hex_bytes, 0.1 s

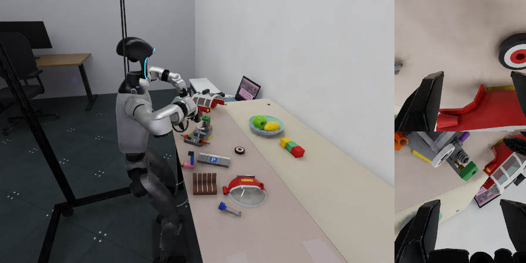R -6 417 809, 22 65 73, -47 -58 66, 53. L -46 523 1074, 28 96 3, -50 12 86, 61. Camera 587, 0 53 85, 100 0 0

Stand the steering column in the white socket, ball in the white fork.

7F37E98387E77EC8AC5C47ED8C88057547E87A73DB
